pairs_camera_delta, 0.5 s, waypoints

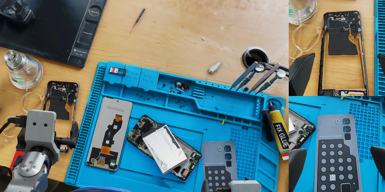R 168 177 648, -1 -55 84, 100 0 1, 81. L -194 59 688, 1 -52 85, 99 11 5, 81. Camera 721, 0 -29 -96

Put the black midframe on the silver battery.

R: grip=+1 | L: position x=-2 y=-4 z=+20 rotation rx=+0.1 ry=-0.6 rz=-0.2 grip=+1
